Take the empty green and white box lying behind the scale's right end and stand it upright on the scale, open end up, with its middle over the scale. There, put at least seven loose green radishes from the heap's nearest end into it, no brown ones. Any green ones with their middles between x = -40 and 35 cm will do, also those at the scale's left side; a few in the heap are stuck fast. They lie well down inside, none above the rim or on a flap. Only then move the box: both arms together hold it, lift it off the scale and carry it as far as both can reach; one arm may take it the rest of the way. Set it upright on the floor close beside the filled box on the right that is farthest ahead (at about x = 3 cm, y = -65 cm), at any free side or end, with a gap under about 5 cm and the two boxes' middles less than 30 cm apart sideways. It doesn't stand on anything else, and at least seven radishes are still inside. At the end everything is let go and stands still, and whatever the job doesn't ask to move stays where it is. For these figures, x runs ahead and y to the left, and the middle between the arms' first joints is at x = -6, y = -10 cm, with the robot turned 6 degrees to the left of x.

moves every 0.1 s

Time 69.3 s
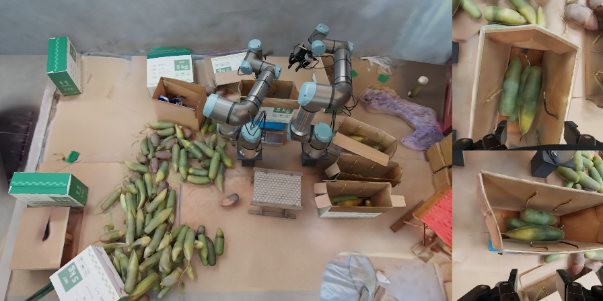C563 R608896593460591488408461507050 L552905578515599502485500599071

L388500516498471500500
L384501508498472499500
L382502496497474499500
L382503487497475499500
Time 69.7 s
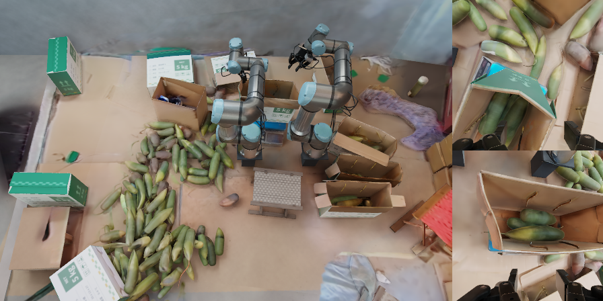C563 R608896593460591488408461507050 L525905581515599504462502592071

L383505476496477498500
L385507467496478498500
L389510457496480497500
L393513448496480497500
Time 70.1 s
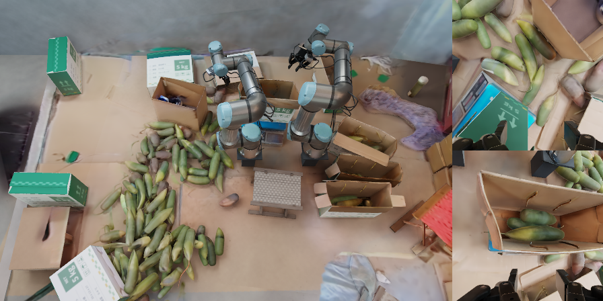C563 R608896593460591488408461507050 L497907575516599504445505583071

L400518439496481496500
L405522431496481496500
L414527423496482496500
L421531417497482496500
